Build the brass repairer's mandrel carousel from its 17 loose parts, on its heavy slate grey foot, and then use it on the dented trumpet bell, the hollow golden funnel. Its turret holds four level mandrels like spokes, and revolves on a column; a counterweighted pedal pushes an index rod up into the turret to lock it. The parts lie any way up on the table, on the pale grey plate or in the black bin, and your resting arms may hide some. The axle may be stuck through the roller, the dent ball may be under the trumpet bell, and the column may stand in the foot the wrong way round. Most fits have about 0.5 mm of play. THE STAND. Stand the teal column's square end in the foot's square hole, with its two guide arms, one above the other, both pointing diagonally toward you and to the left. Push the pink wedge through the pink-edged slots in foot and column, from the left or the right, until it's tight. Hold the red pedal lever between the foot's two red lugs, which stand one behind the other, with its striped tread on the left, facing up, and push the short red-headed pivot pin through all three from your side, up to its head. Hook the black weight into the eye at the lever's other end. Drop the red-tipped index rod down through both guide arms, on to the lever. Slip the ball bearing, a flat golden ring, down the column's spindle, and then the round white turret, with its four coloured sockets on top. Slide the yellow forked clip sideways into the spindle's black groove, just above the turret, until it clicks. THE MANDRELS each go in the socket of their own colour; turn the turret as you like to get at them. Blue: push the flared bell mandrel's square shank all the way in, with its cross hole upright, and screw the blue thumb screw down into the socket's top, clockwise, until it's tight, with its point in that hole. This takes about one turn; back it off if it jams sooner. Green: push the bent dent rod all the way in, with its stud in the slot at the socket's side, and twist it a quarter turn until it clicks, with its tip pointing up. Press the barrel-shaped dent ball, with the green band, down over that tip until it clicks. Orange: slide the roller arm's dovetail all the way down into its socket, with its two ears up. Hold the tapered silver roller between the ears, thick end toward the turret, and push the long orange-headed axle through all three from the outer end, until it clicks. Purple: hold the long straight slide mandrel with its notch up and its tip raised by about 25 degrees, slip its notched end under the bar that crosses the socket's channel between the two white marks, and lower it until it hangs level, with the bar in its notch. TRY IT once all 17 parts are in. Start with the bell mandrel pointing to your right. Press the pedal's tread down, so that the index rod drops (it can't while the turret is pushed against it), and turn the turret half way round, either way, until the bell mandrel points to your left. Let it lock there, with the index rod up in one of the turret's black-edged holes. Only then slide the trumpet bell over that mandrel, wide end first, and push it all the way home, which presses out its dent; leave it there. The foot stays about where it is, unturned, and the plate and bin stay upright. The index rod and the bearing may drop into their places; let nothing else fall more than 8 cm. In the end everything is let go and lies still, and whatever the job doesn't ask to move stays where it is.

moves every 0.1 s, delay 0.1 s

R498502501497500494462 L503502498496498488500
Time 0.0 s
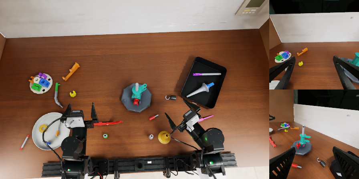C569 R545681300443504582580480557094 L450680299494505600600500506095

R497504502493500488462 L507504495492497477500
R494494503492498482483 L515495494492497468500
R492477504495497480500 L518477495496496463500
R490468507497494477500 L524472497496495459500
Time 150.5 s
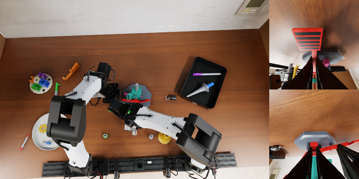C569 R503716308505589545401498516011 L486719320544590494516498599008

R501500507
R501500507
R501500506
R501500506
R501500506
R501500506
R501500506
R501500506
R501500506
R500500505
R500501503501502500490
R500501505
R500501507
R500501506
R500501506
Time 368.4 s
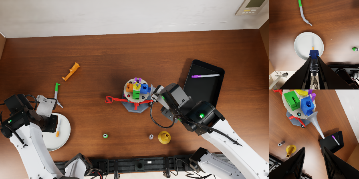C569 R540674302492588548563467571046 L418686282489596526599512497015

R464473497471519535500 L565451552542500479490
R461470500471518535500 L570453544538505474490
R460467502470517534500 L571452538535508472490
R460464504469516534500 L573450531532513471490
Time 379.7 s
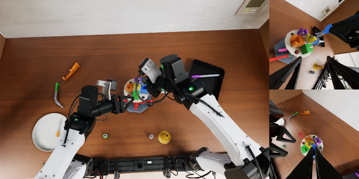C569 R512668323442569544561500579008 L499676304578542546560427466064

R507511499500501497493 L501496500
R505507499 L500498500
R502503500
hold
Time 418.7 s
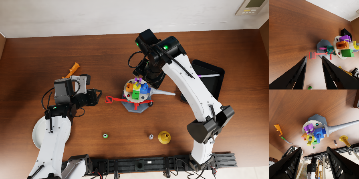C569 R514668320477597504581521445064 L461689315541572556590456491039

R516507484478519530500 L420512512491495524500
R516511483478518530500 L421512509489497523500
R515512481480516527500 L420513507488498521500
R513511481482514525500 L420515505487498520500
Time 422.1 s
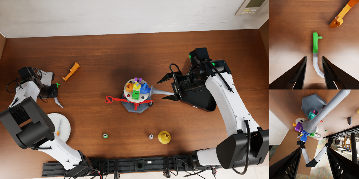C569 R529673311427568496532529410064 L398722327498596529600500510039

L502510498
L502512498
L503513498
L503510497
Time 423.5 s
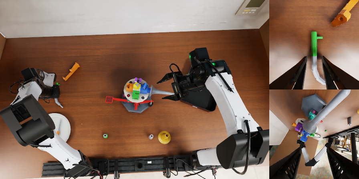C569 R529673311427568496532529410064 L398726327498596527599499510026

L500500500500501500486
L501500500500501499490
L500500500500501499490
L500500500500501499490
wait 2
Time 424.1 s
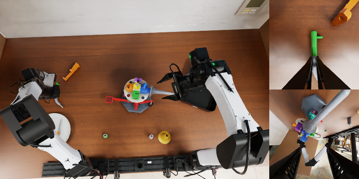C569 R529673311427568496532529410064 L398726327498596527600499510011

hold
hold
L503485495498498498490
L506470490496497497490
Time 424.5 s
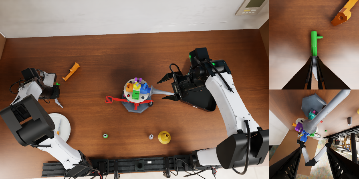C569 R529673311427568496532529410064 L399726327499596527600499509011

L515453493498497499490
L521439502503496503490
L535433510507497507490
L548434512508498508490
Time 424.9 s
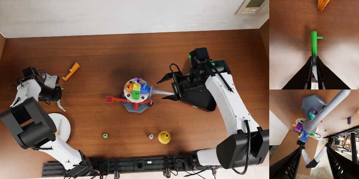C569 R529673311427568496532529410064 L407718320506599516599492510011

L558445503506498506490
L562458492503496504490
L563469482501495504490
L562473478501495504490
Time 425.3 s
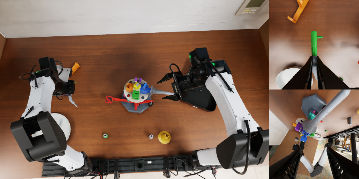C569 R529673311427568496532529410064 L429704321505598518600494505011

L561474475503495505490
L559476472504495505490
L557479467504494505490
L555482465504494505490
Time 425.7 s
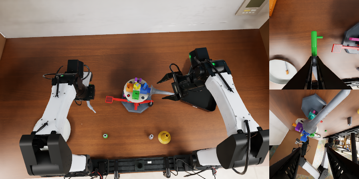C569 R529673311427568496532529410064 L454698312504599516600496500011

L552484463505494505490
L550485461507495504490
L545486461508494503490
L541487462509494502490
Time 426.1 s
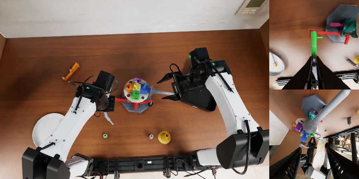C569 R529673311427568496532529410064 L475695298502599515600499495011

L540487464510495501490
L540488465511497500490
L543487474511501498490
L545486481510504497490
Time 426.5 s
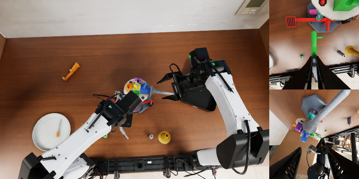C569 R529673311427568496532529410064 L493693284502598519599500487011

L531487504509501498490
L520486525508496498490
L509487532508494498490
L504486531508495497490
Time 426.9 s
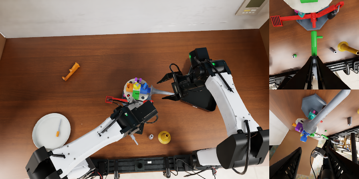C569 R529673311427568496532529410064 L503693281503598520598501483011

L502486525508497497490
L502486523507498498490
L502487518507498498490
L502488514507498498490
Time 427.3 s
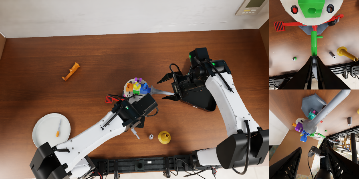C569 R529673311427568496532529410064 L503693286503598521599500486011

L501487512507499498490
L501487512507499498490
L501487512507499498490
L501487512507498498490
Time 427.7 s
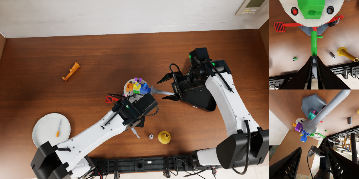C569 R529673311427568496532529410064 L503693287503598521599501485011

L501489510506498498490
L500491507505499499490
L499494503503499499490
L500495502
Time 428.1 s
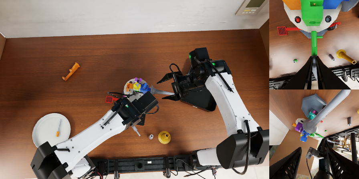C569 R529673311427568496532529410064 L504691289503597525599501486011

L500496500
L500497500
hold
hold
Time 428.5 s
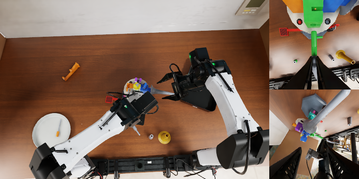C569 R529673311427568496532529410064 L503690289504596527599500486011

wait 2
L500498501
L500497502
L501497504
L500500504
L500502502
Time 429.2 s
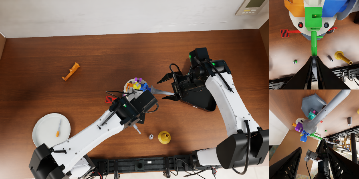C569 R529673311427568496532529410064 L504688291505596529599499488011

L499504499
L500505498498502502490
L500506498498502502490
L499506498498502502490
L499506498498502502490
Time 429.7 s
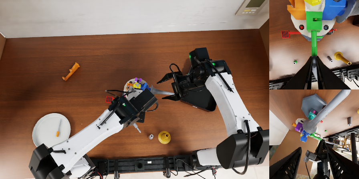C569 R529673311427568496532529410064 L504688292505596529599498488011

L499506498498501502490
L500506498
L500506498
L499504498
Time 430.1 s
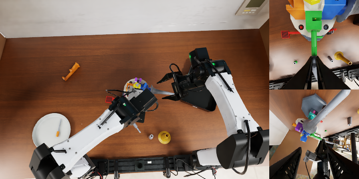C569 R529673311427568496532529410064 L504688292505596529599499487011

L499502498
L499502498
L500502498
L500502498
L500502498
L500502499
L499502499
L499502499
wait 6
